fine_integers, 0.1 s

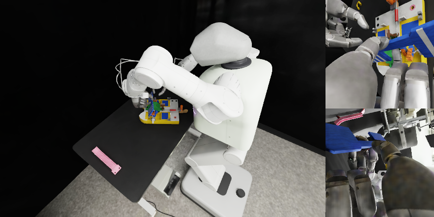R 419 36 257, -8 77 -63, -78 -44 -44, 26, tips -45 -79 197, -44 -113 198, -24 -79 96, -4 -83 91, 16 -88 80. L 417 109 246, -53 -64 -55, 34 43 -84, 15, tips -41 83 194, -42 105 194, -25 76 100, -5 79 94, 14 83 85. Camera -22 656 935, 36 -57 -74, -84 -54 0
41934,3589,25666,-21085,9740,5642,2586,-4499,-7868,19651,-4369,-11350,19754,-2391,-7858,9609,-435,-8269,9051,1643,-8806,7974,41703,10917,24568,-8313,-23661,12706,1479,-4087,8253,19371,-4158,10549,19403,-2493,7647,9952,-474,7869,9417,1407,8250,8461

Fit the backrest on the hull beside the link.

42487,3606,25935,-21194,9497,5333,2581,-4516,-7842,19662,-4386,-11397,19768,-2391,-7859,9609,-426,-8254,9067,1633,-8821,7960,41676,10881,24580,-8301,-23650,12704,0,-4115,8194,19401,-4158,10549,19403,-2494,7648,9950,-477,7875,9410,1407,8250,8461
